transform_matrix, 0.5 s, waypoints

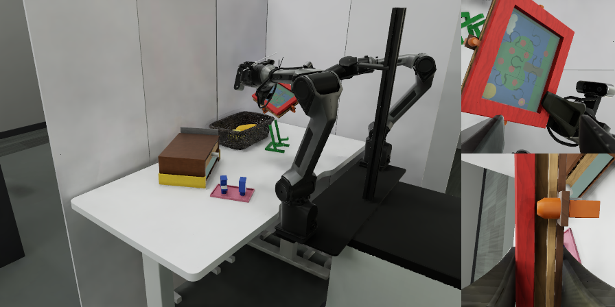R 252 -103 303, 57 71 -41, 5 -52 -85, 26. L 258 48 356, 29 -90 -32, -1 -33 94, 49. Camera -441 1112 636, 59 -71 -38, -77 -64 1
right matrix: 0.821 0.048 0.569 0.252 -0.465 -0.522 0.715 -0.103 0.332 -0.851 -0.407 0.303; gripper: 0.026
left matrix: 0.958 -0.011 0.286 0.258 0.266 -0.334 -0.904 0.048 0.105 0.943 -0.317 0.356; gripper: 0.049

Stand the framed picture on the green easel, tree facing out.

right matrix: 0.753 -0.220 0.620 0.251 -0.657 -0.195 0.729 -0.112 -0.039 -0.956 -0.291 0.322; gripper: 0.000
left matrix: 0.872 0.340 0.351 0.260 0.409 -0.115 -0.905 0.060 -0.268 0.933 -0.239 0.365; gripper: 0.050
